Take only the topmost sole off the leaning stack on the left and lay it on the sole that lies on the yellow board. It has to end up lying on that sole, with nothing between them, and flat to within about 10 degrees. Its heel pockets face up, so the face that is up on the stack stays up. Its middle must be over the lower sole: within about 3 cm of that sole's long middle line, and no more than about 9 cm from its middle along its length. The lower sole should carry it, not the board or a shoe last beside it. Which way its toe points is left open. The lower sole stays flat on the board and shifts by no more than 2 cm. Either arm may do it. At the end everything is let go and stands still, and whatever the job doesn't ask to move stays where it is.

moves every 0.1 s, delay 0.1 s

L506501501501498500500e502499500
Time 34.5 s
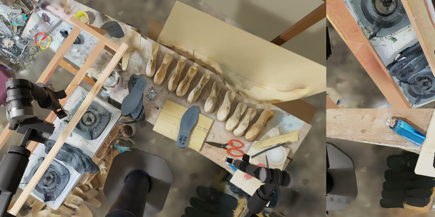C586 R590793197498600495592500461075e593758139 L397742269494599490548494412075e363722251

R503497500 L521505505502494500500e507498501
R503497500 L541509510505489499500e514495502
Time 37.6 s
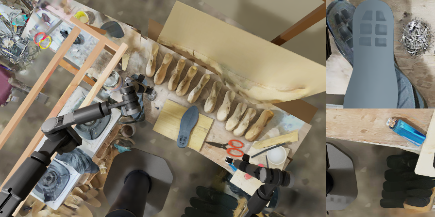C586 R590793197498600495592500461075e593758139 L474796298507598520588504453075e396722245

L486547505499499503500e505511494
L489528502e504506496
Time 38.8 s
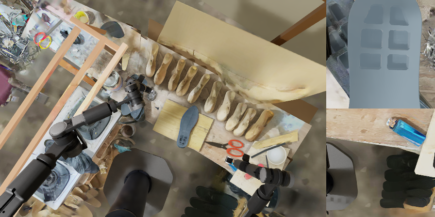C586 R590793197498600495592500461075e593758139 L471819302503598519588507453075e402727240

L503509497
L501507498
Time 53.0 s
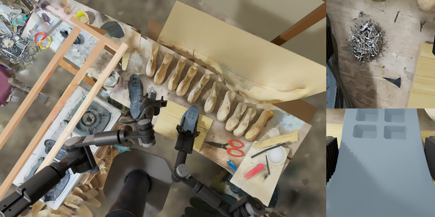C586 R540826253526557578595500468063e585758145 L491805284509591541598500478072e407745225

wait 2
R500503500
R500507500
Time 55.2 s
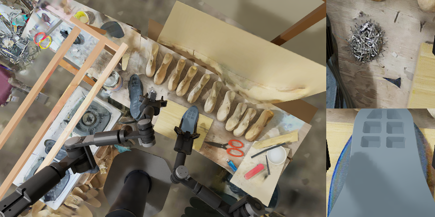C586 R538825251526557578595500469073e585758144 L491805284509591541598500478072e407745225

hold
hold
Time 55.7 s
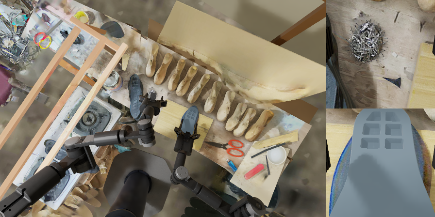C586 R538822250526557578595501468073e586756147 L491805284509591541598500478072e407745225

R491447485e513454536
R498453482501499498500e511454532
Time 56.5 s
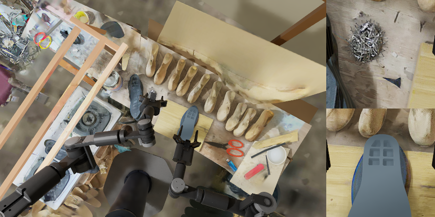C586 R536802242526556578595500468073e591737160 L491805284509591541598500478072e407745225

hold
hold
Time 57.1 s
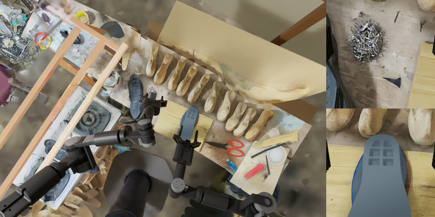C586 R536802242526556578595500468073e591737160 L491805284509591541598500478072e407745225

hold
hold
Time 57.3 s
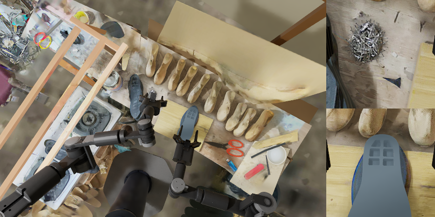C586 R536802242526556578595500468073e591737160 L491805284509591541598500478072e407745225

hold
hold
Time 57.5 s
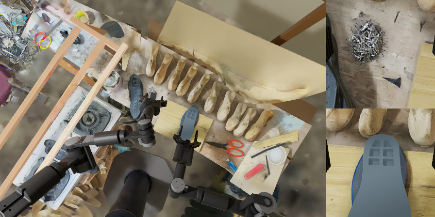C586 R536802242526556578595500468073e591737160 L491805284509591541598500478072e407745225

done
